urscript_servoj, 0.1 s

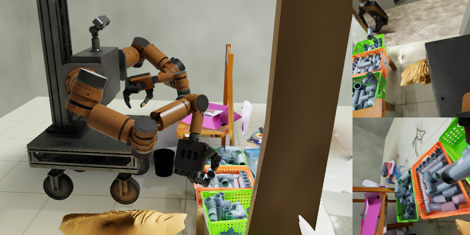R joints 157 -58 39 66 51 -125 -22, 569 -518 236, 57 59 -56, 63 12 77, 26, tips -94 -78 145, -102 -121 150, -63 -118 139, -37 -90 42, -19 -109 35. L joints -152 -99 -51 45 -114 -116 -45, 131 21 360, 10 -50 -86, -82 -53 21, 59, tips -94 72 150, -110 134 156, -83 148 152, -36 90 43, -18 109 35. Camera 568 -1835 973, -10 93 -34, 99 11 0
servoj([2.7413, -1.0045, 0.6788, 1.1584, 0.8987, -2.1838, -0.3870]) # right
rq_move(210) # right
set_thumb([-0.094, -0.078, 0.145]) # right
set_index([-0.102, -0.121, 0.150]) # right
set_middle([-0.063, -0.118, 0.139]) # right
set_ring([-0.037, -0.090, 0.042]) # right
set_little([-0.019, -0.109, 0.035]) # right
servoj([-2.6602, -1.7344, -0.8917, 0.7854, -1.9813, -2.0195, -0.7920]) # left
rq_move(155) # left
set_thumb([-0.094, 0.072, 0.150]) # left
set_index([-0.110, 0.134, 0.156]) # left
set_middle([-0.083, 0.148, 0.152]) # left
set_ring([-0.036, 0.090, 0.043]) # left
set_little([-0.018, 0.109, 0.035]) # left

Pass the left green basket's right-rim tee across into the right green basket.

servoj([2.7414, -1.0071, 0.6627, 1.1564, 0.8848, -2.1748, -0.3903]) # right
rq_move(214) # right
set_thumb([-0.093, -0.077, 0.146]) # right
set_index([-0.101, -0.121, 0.150]) # right
set_middle([-0.064, -0.118, 0.139]) # right
set_ring([-0.037, -0.091, 0.042]) # right
rq_move(156) # left
set_index([-0.110, 0.135, 0.156]) # left
set_middle([-0.082, 0.148, 0.152]) # left
set_ring([-0.037, 0.090, 0.043]) # left
